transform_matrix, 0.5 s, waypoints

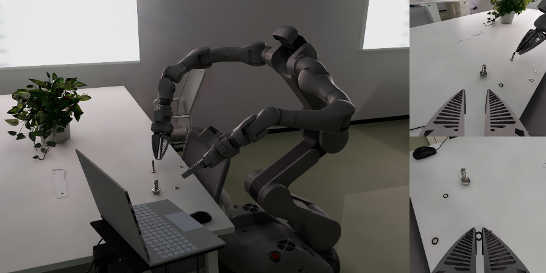R 612 -64 80, 26 43 -86, 85 -52 0, 13. L 578 277 143, 54 -53 -65, -70 -71 0, 46. Camera 1030 1682 829, -33 -88 -34, -94 35 0
right matrix: 0.449 0.854 0.262 0.612 0.737 -0.520 0.433 -0.064 0.506 -0.002 -0.863 0.080; gripper: 0.013
left matrix: 0.466 -0.702 0.539 0.578 -0.456 -0.712 -0.534 0.277 0.758 0.003 -0.652 0.143; gripper: 0.046

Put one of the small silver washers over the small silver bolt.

right matrix: 0.460 0.839 0.290 0.625 0.702 -0.544 0.459 -0.088 0.543 -0.008 -0.840 0.082; gripper: 0.010
left matrix: 0.465 -0.702 0.540 0.578 -0.455 -0.712 -0.535 0.277 0.760 0.003 -0.650 0.143; gripper: 0.047
